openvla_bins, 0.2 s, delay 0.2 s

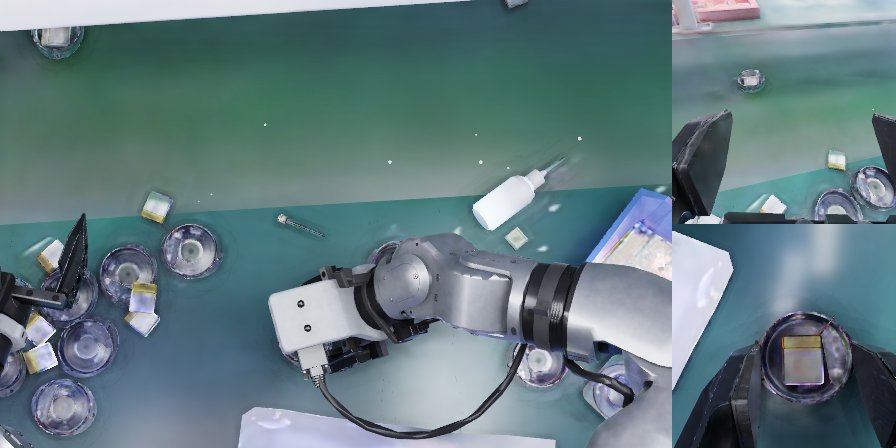R -27 98 927, -59 34 74, -28 -94 21, 48. L -242 -5 825, 20 -85 50, 98 17 -9, 80. Camera 952, 0 -22 -98

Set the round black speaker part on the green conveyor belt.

128 128 129 129 128 128 134 128 128 128 128 128 128 255
